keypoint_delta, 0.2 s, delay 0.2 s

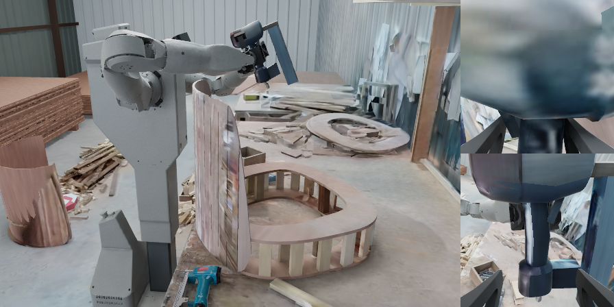R 88 192 1656, 19 1 98, 91 -37 -18, 64. L 103 173 1765, -12 -27 -95, -92 38 1, 51. Camera 881, 0 34 94, 100 0 0

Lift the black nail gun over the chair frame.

R500500500496501501504498499 L495474498537470504460499507
